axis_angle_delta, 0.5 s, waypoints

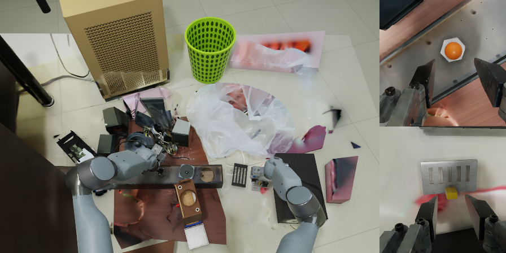R 543 -378 36, 8 -1 -100, 99 -11 8, 34. L 556 179 151, 15 -8 -98, -50 -87 0, 43. Camera 74 -16 1528, 48 3 -88, 2 -100 -2

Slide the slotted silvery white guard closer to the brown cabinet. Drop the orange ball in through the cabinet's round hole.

right position: 0.2 -0.3 -2.4; rotation: 0.21 0.46 -0.86 1.0; gripper: 0.2
left position: 0.7 -0.3 -4.1; rotation: 0.62 0.76 -0.18 0.2; gripper: 1.4
